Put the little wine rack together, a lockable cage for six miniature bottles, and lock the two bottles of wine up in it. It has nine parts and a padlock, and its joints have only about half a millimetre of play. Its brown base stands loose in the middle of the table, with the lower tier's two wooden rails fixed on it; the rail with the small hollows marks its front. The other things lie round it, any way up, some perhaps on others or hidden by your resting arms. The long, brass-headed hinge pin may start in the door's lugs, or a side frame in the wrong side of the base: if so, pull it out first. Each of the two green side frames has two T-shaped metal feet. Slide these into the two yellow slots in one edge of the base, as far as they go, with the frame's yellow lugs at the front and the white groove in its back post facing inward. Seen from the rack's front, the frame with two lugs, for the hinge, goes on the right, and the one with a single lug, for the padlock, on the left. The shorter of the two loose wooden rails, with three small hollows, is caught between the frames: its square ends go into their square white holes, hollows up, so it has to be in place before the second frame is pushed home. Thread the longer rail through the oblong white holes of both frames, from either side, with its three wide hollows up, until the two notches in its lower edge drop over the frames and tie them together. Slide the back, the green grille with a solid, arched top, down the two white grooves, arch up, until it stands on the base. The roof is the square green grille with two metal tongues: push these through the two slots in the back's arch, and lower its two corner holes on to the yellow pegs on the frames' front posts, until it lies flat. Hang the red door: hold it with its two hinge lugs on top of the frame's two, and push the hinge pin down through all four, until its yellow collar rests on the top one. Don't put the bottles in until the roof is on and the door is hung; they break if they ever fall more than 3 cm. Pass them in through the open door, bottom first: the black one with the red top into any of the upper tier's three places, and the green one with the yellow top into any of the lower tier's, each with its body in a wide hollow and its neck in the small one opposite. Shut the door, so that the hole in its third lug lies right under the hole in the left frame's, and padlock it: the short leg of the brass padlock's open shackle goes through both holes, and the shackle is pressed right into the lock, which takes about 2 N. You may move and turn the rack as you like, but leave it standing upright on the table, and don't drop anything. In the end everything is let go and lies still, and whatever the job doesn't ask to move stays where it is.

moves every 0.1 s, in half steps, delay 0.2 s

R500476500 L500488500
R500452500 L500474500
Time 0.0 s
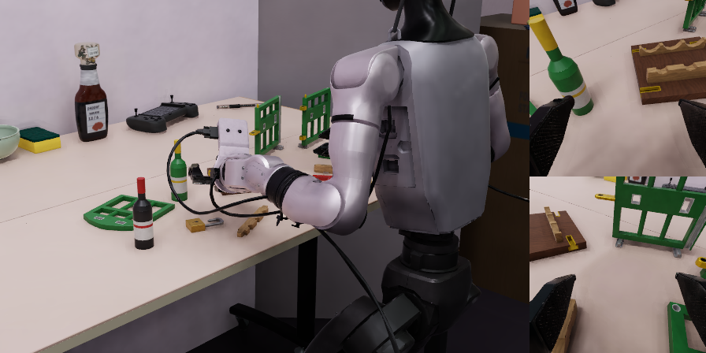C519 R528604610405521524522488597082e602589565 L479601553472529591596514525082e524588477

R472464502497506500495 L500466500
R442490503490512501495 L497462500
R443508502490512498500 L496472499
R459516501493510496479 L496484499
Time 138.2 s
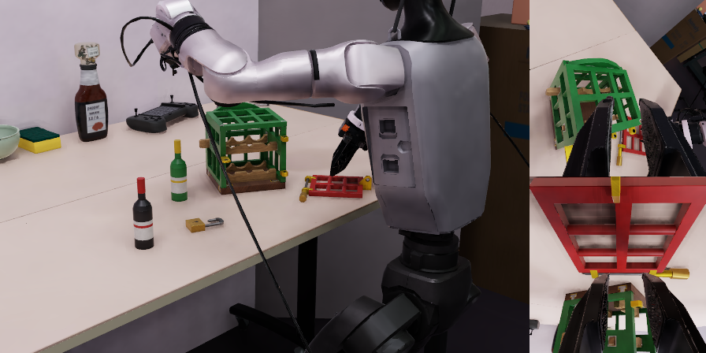C519 R532608572454588505490500401026e585550598 L480557568533541585583444495019e487545497

R486516508
R486514505
R490510504
R490510504
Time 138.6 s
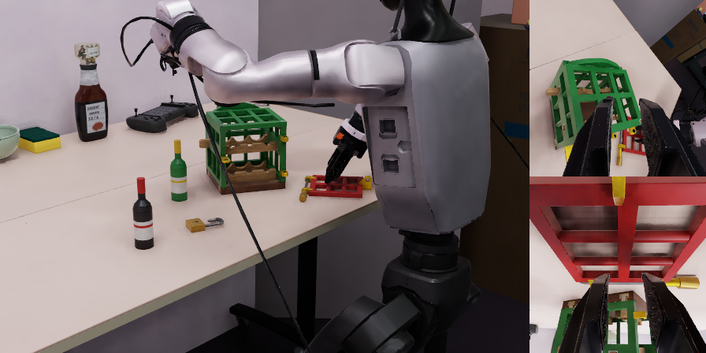C519 R530611572454588506489500401026e583552597 L480557568533541585583444495019e487545497

R490510504
R487512504
R490508504
R494504503
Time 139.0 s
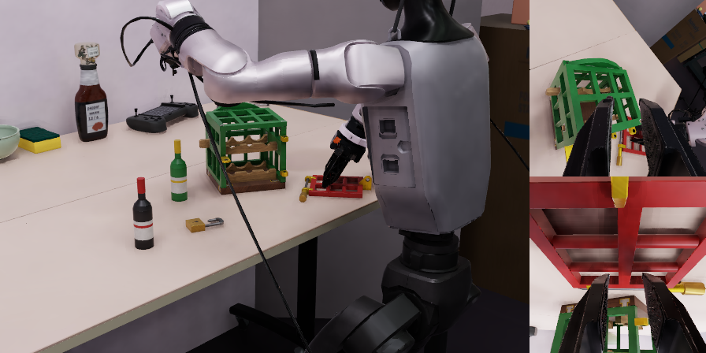C519 R528614573454588506489500401026e581553597 L480557568533541585583444495019e487545497

R497500503500502503474
R497500503500500503474
R497498503500500503488
R497498503501500501492
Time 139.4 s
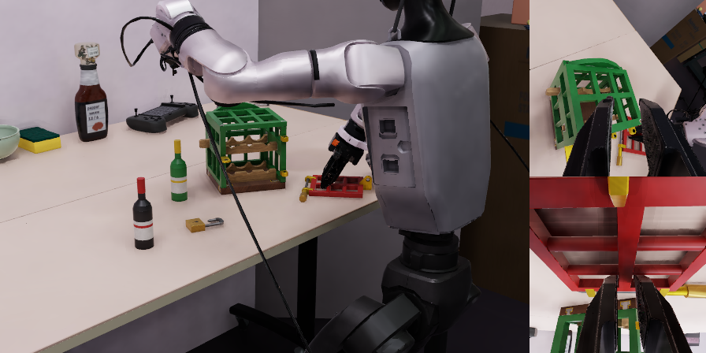C519 R528614573453588506488500401009e581554597 L480557568533541585583444495019e487545497

R499498501500500500492
R499500501500500500492
hold
hold
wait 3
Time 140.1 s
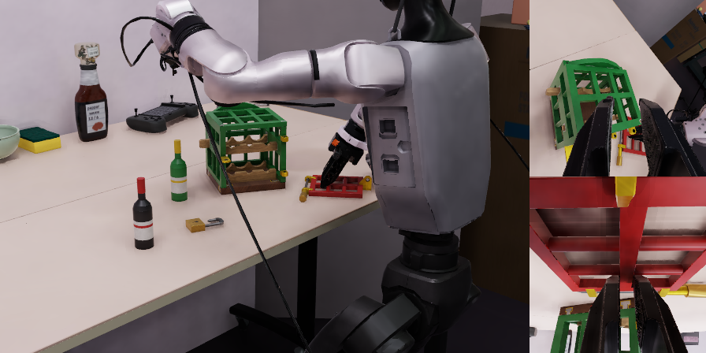C519 R528614573453588505489500401010e581554597 L480557568533541585583444495019e487545497

hold
R503478497496502501492
R506458494491502503491
R509450483477504508491
R510456473464506512492
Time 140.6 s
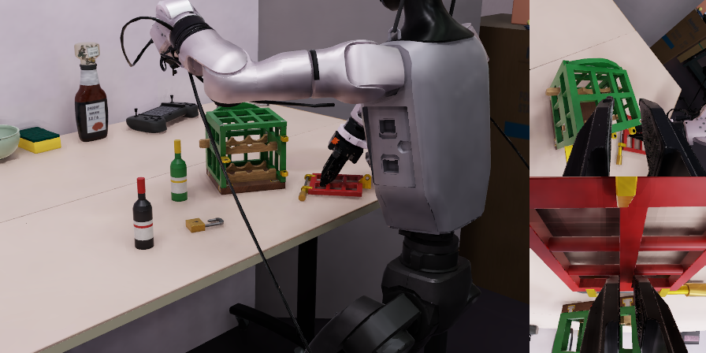C519 R528611574452587506487500401010e583552597 L480557568533541585583444495019e487545497

R508462470456508515492
R505462468453508518492
R502464468453508518492
R501464466454508519492
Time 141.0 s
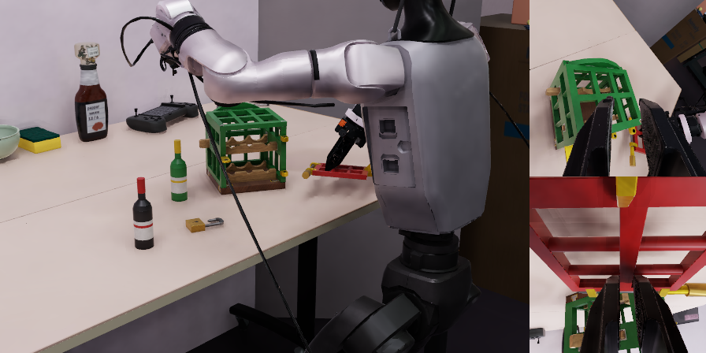C519 R530604571446583490483477404010e591547597 L480557568533541585583444495019e487545497

R493472470454510519492
R489478474454510519492
R485482479454510519492
R485482484456512518492
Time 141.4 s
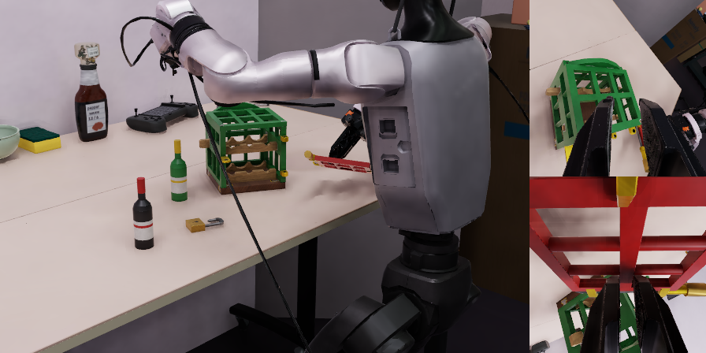C519 R530600566437572472482451415010e597546595 L480557568533541585583444495019e487545497

R485482484456512518492 L517508497500512511500
R485484487456512518492 L534516492500524523500
R483486488456512518492 L545524489499532531500
R483486486453512518492 L547526488498534532500
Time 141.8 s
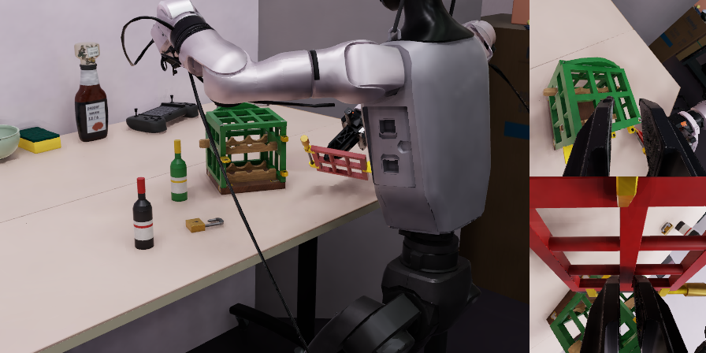C519 R528598564428556459484429431010e599549595 L483558567537542583585448489019e487545497

R480486486453512518492 L548526490499536534500
R480486488454512516492 L547526488499536534500
R479486490456512518492e499540493 L547526488499534534508
R480488494454514516492e499544493 L545526489501534533508
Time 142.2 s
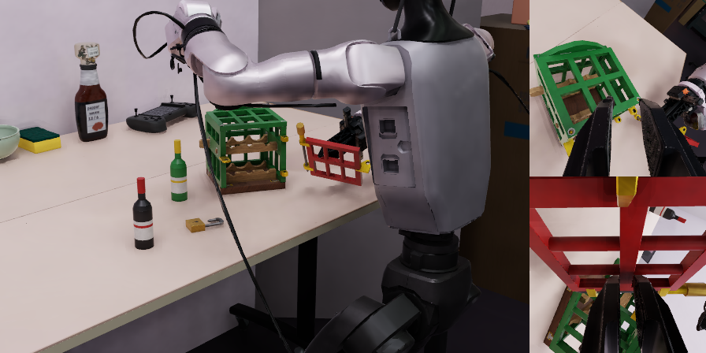C519 R525596561421536451489412453010e598554594 L492562565545550574589465471019e488545494

R477484494454512519492 L545526489499534531508
R477482497457512519492 L544526488499534531505
R480486497459510518492 L541524488499532531500
R486490500464510515492 L534520489500528528500
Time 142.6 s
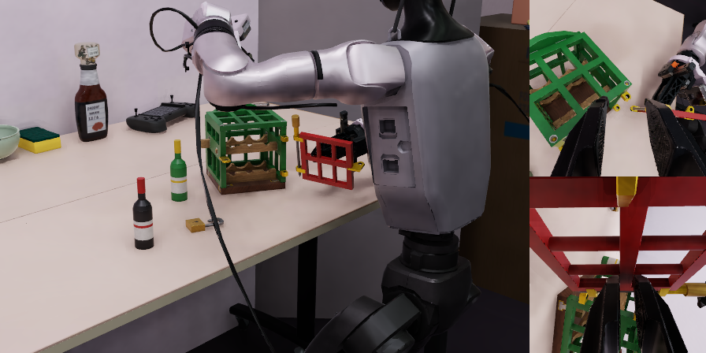C519 R521595560415515450495402479010e597561593 L500566563549559564586480452030e488545494

R489492500470508512492 L527516493501522524500
R494494500479506507492 L514510495501514516500
R497494500489504503492 L511508497501510513500
R500494500493502501492 L509508497500510511500
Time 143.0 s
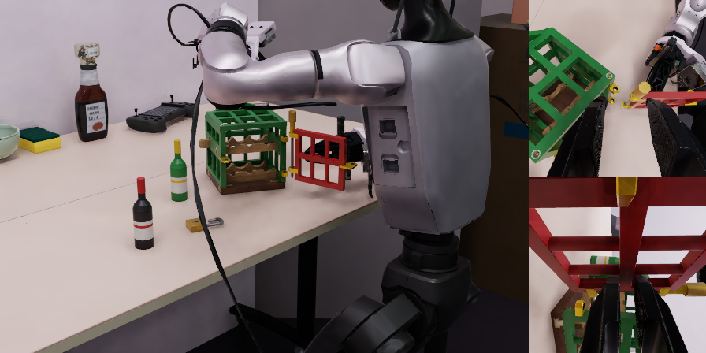C519 R519595560412501453501400495010e595566592 L505569561550565557579492440031e488545494

R500492497 L511508497500512511500
R500492497 L513510499500512511500
R500492497 L514510497501512513500
R500494497 L514510497501510513500
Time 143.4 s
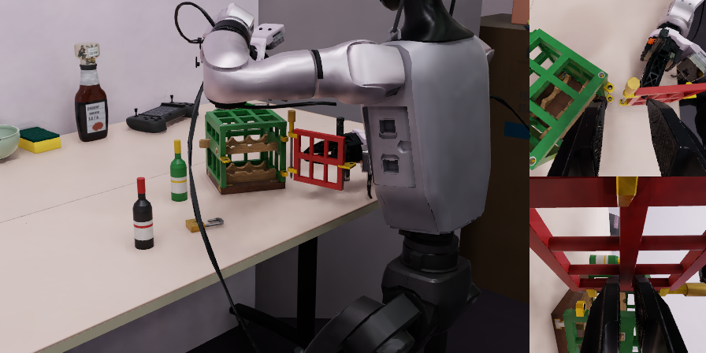C519 R519595560411501454501400496010e595566592 L508570560550568554576496435031e488544494

R500496497 L507506499500506508500
hold
L496502501
L497502503
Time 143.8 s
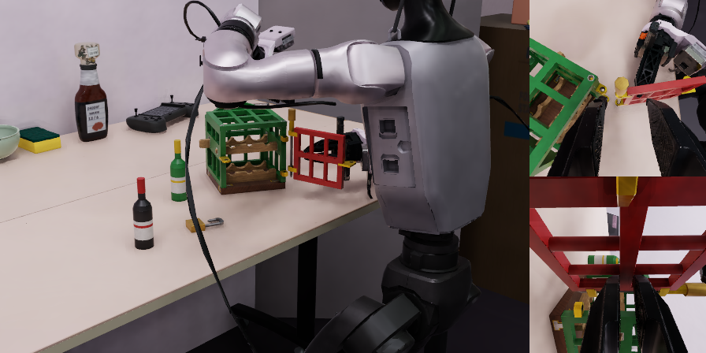C519 R519594560411499454502400498010e595566592 L510571560549570551572499431031e488544494

L497502503
L496502501
hold
hold
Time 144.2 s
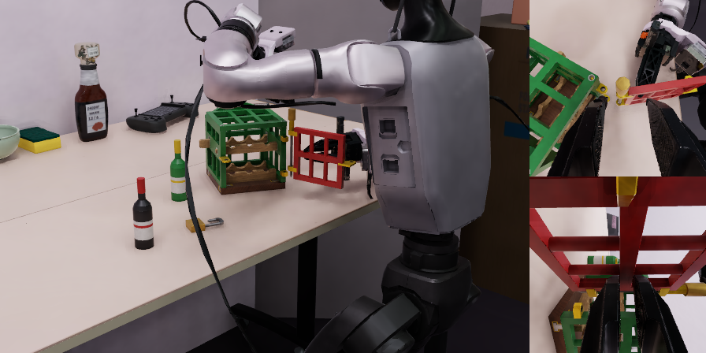C519 R519594560411499454502400498010e595566592 L510571560549571551572500431031e488544494

hold
hold
L507510507
L510520513
L511522514501500499500
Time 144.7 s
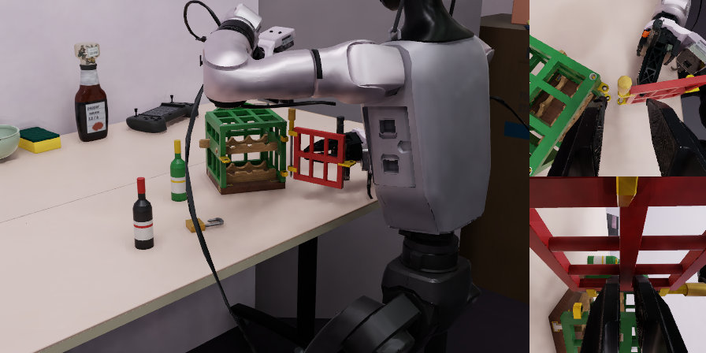C519 R519594560411499454502400498010e595566592 L510572560549571551572500431031e488545495

L510520510
L508516509
L511514509
L507510504
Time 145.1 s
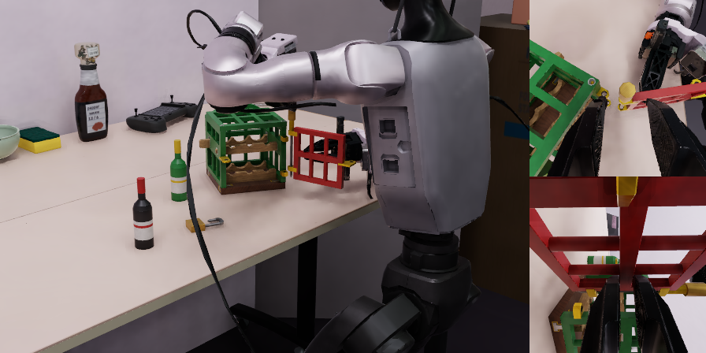C519 R519594560411499454502400498010e595566592 L511575562549570552573499431031e487547497

L507510504
L508512506
L510512507
L506510503
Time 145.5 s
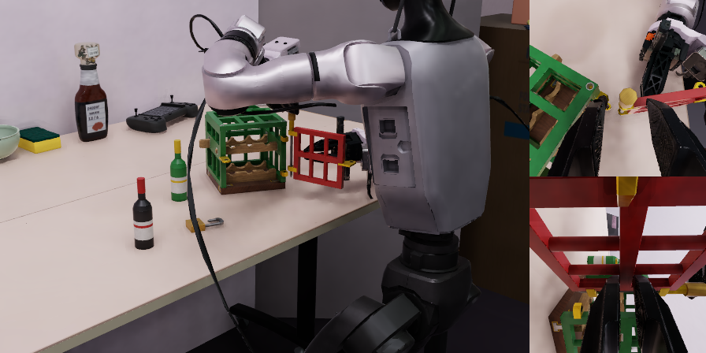C519 R519594560411499454502400498010e595566592 L512577564549570552573500431031e487548498

L503506500
L501504499500500500470
L503502500500500500470
L503502500500500500484
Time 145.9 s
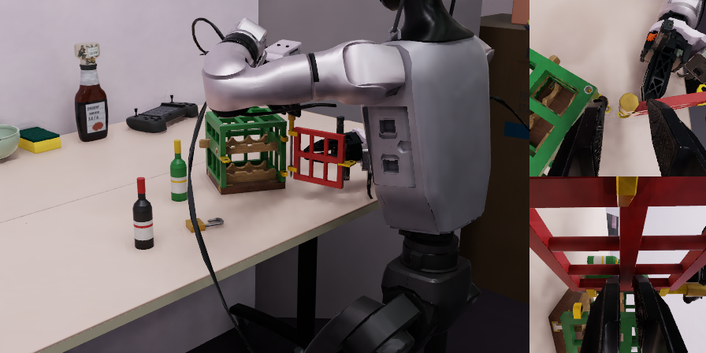C519 R519594560411499454502400498010e595566592 L513578564549570552573500431017e487549498

L501500501500500500488
L500500500500500500488
L500500500500500500488
hold
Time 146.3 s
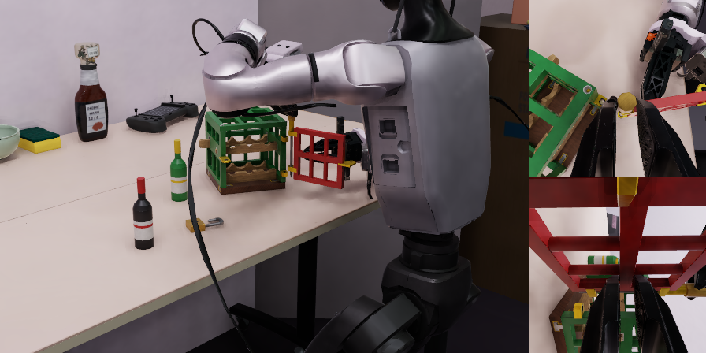C519 R519594560411499454502400498010e595566592 L513578564549570552573500431014e487548499

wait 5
L501496501
L501494501
L501482501
L500470500
L500460500
R503508500 L500454500
R504510501 L501450501
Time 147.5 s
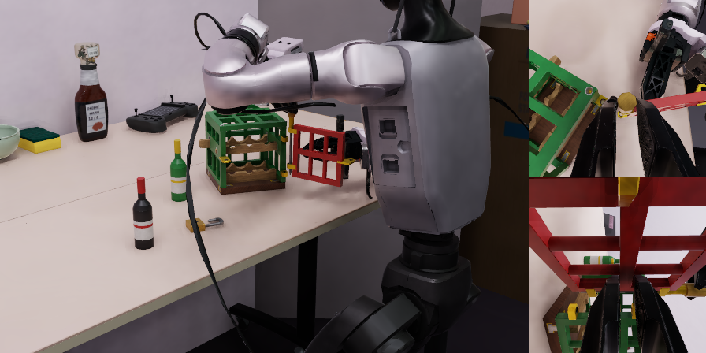C519 R518593560412497453504400499010e595566592 L513575564548572551573500431013e487547499

R503506500 L500454500
L500456500
L500458500
L499458499
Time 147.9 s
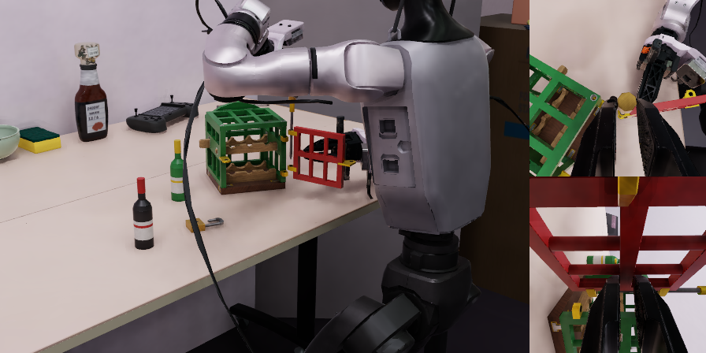C519 R519594560411499454502400498009e595566592 L513567564548571551572501431013e487543501

L499456499
L499456499
L499458499
L499458499
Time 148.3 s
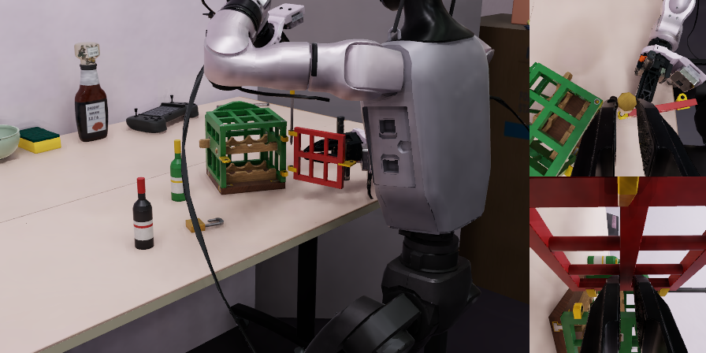C519 R519594560411499454502400498009e595566592 L513560564548571551572501431013e488538502

L499458499
L499472499
L499490499
hold
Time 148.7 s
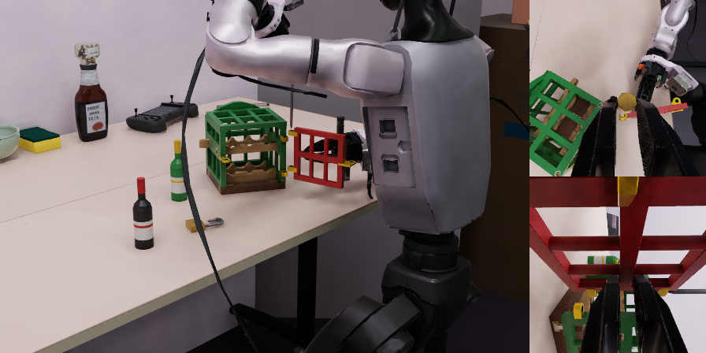C519 R519594560411499454502400498009e595566592 L513553564548570552572502431013e488535503

hold
hold
R497502506 L497504506
R494508511501502499492 L496506513500500500490
R493508515 L491508517
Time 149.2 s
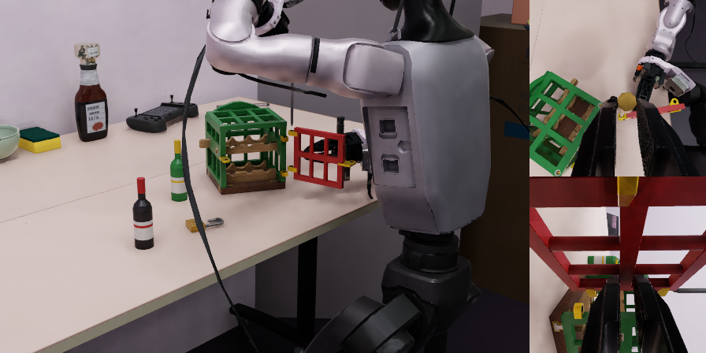C519 R519594560411499454502400498009e595566592 L513554564549570552573500431013e488535503

R493504515 L488508520
R493502515 L488508520
R491502517 L490510518
R493500513 L491506511
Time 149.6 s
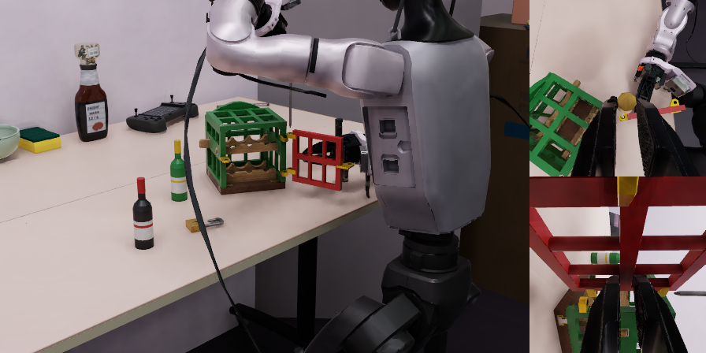C519 R518596562411500454501400497009e594566592 L512555567549570552572500431013e488535505

R493500513 L493506510
R493500513 L493506513
R491500511 L494506511
R493500513497502503492 L496502507
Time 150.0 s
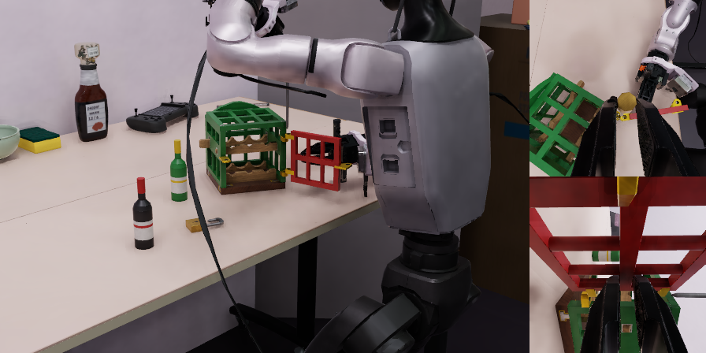C519 R517597564411500454501400497009e593567592 L511556569549570552572500431013e488536506

R493500515 L497500503
R493500513
R496500510
R496500507
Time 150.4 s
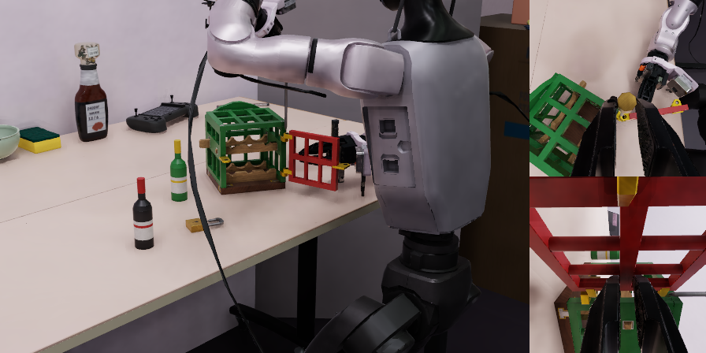C519 R517597565411499454502400499009e592567592 L511557570549570552573500431013e488536507

R496500507
R496500507
R496500507
R499500504
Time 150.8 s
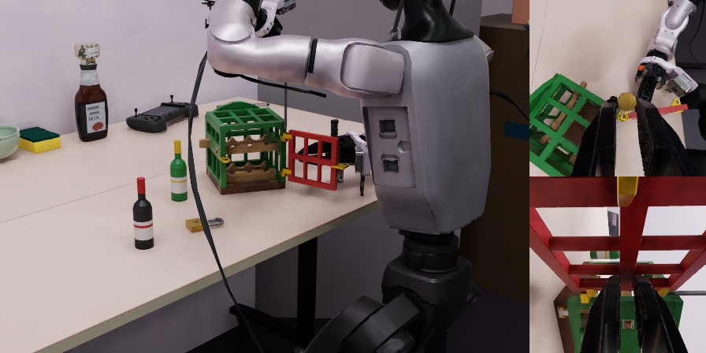C519 R516597565411498454502400499009e592567592 L510557570549570552573501431013e488536507

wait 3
L500502500
L500506497499500501490
L500510497
L500514497
L499516499
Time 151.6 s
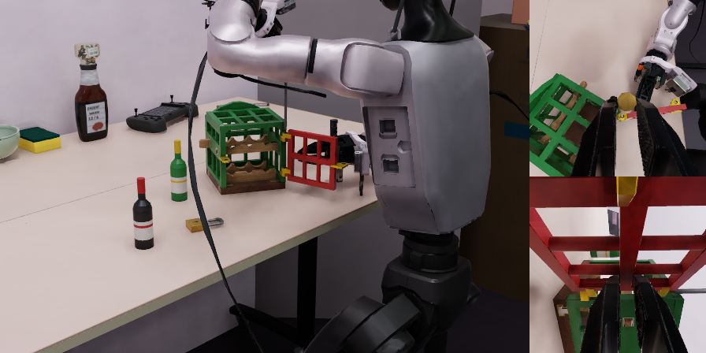C519 R516597566411499454502400499009e592567592 L511557570549570552572500431013e488536507

L500516500
L500516500
L500516500
L499518499
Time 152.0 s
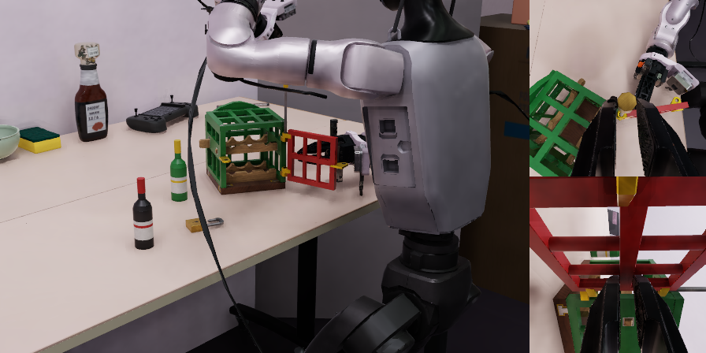C519 R516597566411499454502400499009e592567592 L511560570549571551572500431013e488538507

L499518499
L500514500
L500514500
L499516499
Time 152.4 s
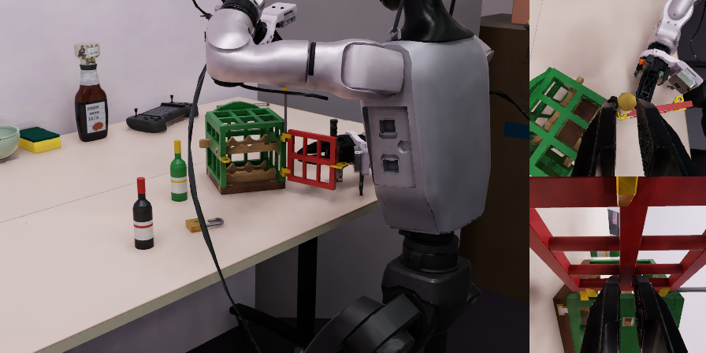C519 R516597566411499454502400499010e592567592 L510563570549571551572500431013e488540506

L499516499
L501516499
L499516499
L499514499
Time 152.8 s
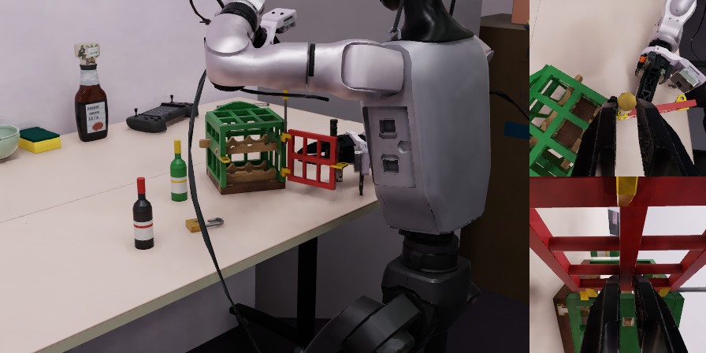C519 R516597566411499454502400499010e592567592 L510565570549571551572500431013e488541506

L499516499
L499516499
L499516499
L499516499
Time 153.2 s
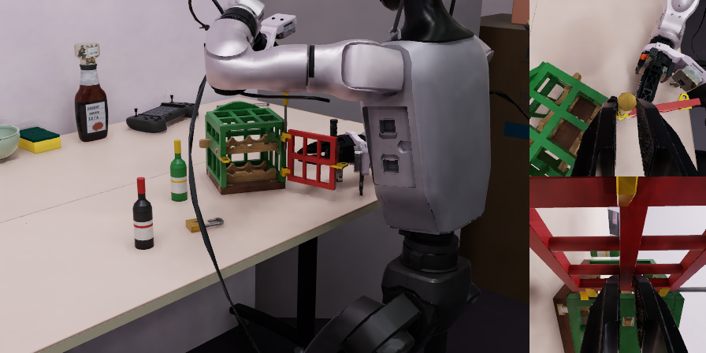C519 R516597566411499454502400499010e592567592 L510568570549570551572500431013e488543505

L499518499
L499516499
L499516499
L500518500
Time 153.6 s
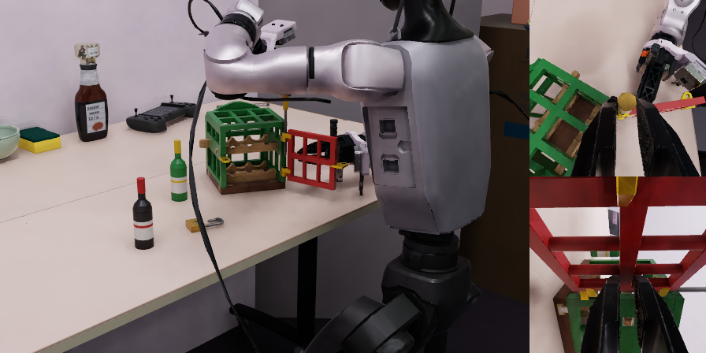C519 R516597566411499454502400499010e592567592 L510570570549570551572500431013e487544505

L500518500
L499518499
L499516499
L499514499
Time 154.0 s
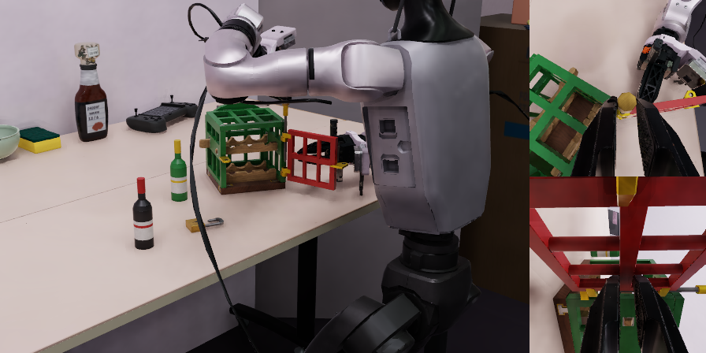C519 R516597566411499454502400499010e592567592 L510573570549571551572500431013e487545505

L499514499
L499516499
L499518499
L499518499
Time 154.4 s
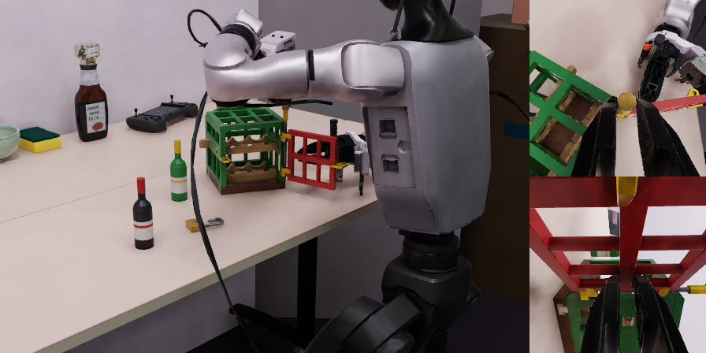C519 R516597566411499454502400499010e592567592 L510575570549570551572500431013e487547504

L499520499
L499520499
L499514499
L499514499
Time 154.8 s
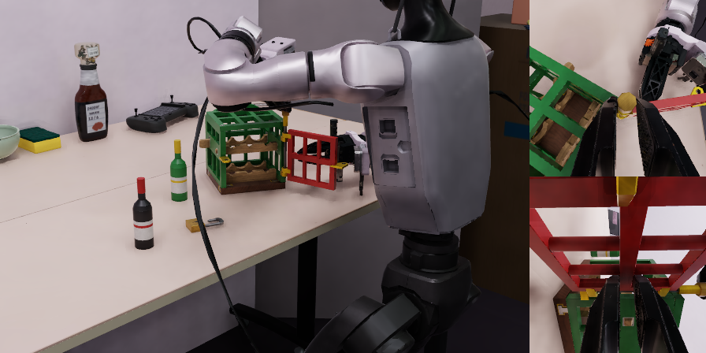C519 R516597566411499454502400499010e592567592 L510578570549570551572500431013e487548504

L499518499
L499520499
L499512499
L499506499
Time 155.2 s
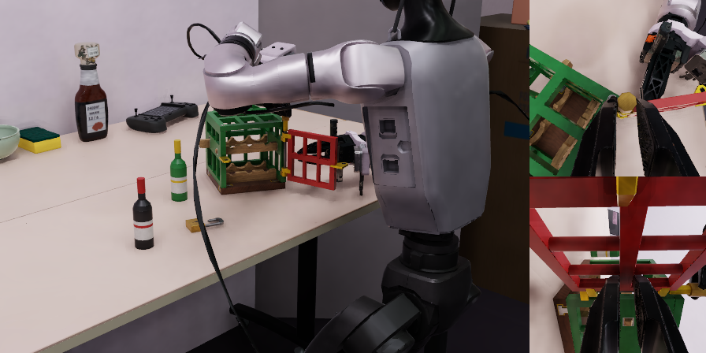C519 R516597566411499454502400499010e592567592 L510580570549570551572500431013e487549504

L499504499
L499504499
L499504499
L499504499
L499504499
L499504499
R499502501500500500514 L501500499499500499514
R500502503501502499510 L503498500500500497510
R500502503501502499506 L503498500500502497507
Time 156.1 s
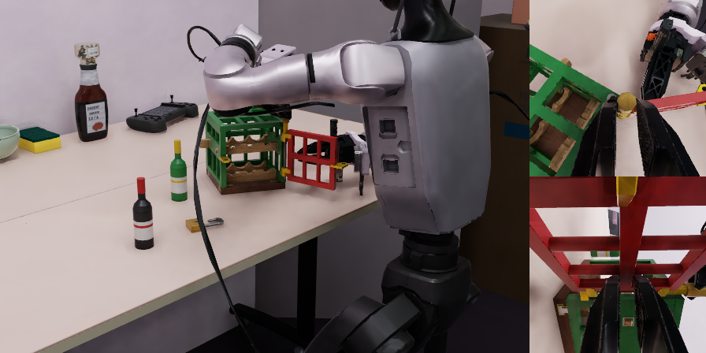C519 R516597566411499454502400499012e592567592 L510581570548571552572501431015e488550504

L506496500
L504494501
L503494500
L503496500
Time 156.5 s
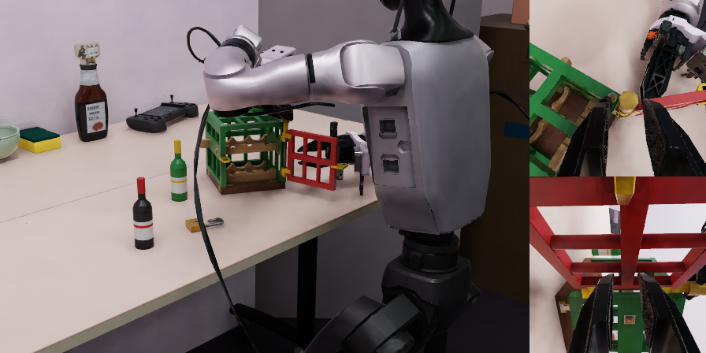C519 R516597566411500455502400498019e592567592 L510581570549571551572500431023e488550503

L503496500
L501496501
hold
hold
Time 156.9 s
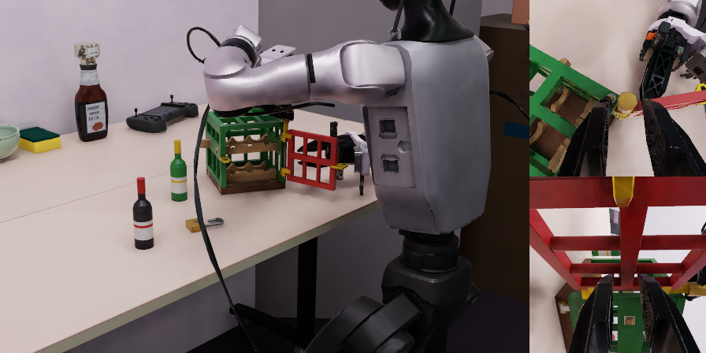C519 R516597566411500455501400498019e593566592 L511581570549570551572500430023e487549503

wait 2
R511502506 L487482487
R522502515501502499500 L475468474499500501500
R525496520 L465464473497506508500
R521488519 L465470478494514514500
R511490509 L458484485493522524500
R504492501 L452496485488524531500
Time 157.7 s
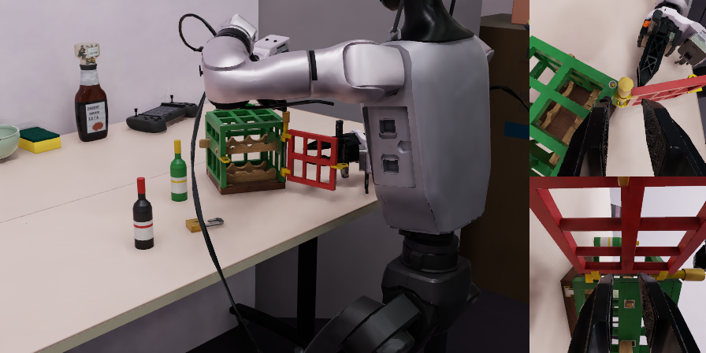C519 R520597570410501457500400497019e595565593 L506574566549572549569503427023e487545501

R499494499 L449502485488526534500
R499494499 L449504485487526532500
R497496500 L448504486487526532500
R499496501 L448504486488526534500
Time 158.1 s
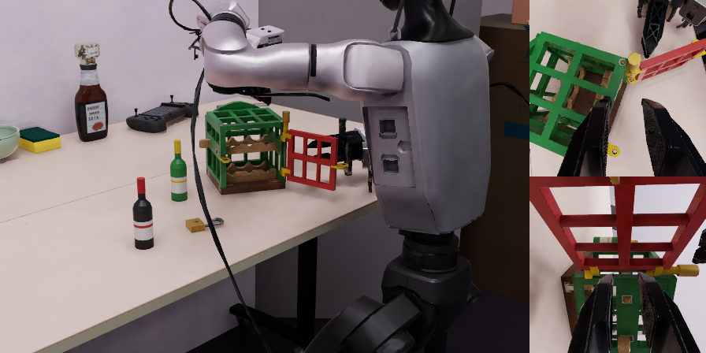C519 R521597570410501456500400497019e595564593 L498572564542583537554510417023e488541504

L448506486488526534500
L448506486488526534500e507474516
L448506486488526534505e507470516
L448510484487526532505
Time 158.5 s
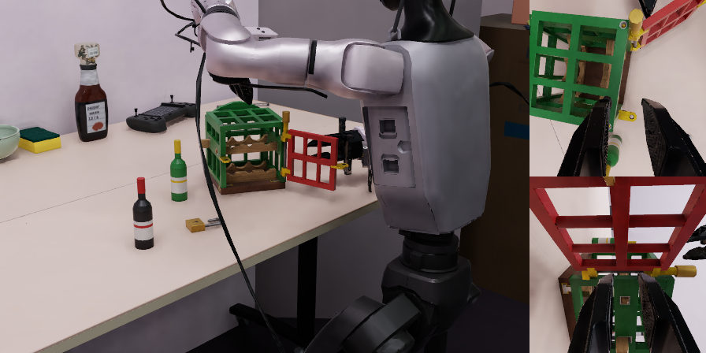C519 R520596570410500456501400498019e595564593 L490571563530592526536515408023e488537507

L448514484485526531505
L448510486488528534500
L447512485488526534500
L448516486488526534500e507484510
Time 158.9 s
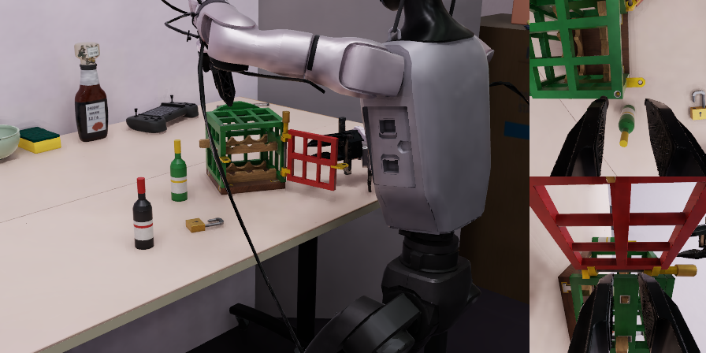C519 R520596570410500456501400497019e595564593 L482572561515597517517514402029e489534510

L448522486488526534500e507484510
L447528485488528534500
L451534484488526531500
L456530487490522527500
